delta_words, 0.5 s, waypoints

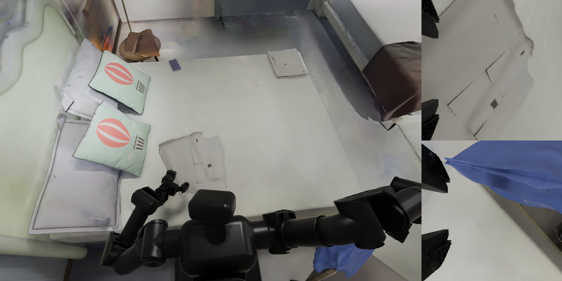R 675 956 244, -3 95 31, -81 -20 54, 55. L -206 1263 473, 28 71 65, 91 2 -41, 82. Camera 1394, -1 86 51, 100 2 0

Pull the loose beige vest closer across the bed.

R left 39 down 27 away 37 tipaway 8 cw 3 tipleft 4 open 1 L right 6 down 12 away 5 tipnear 1 cw 4 tipleft 1
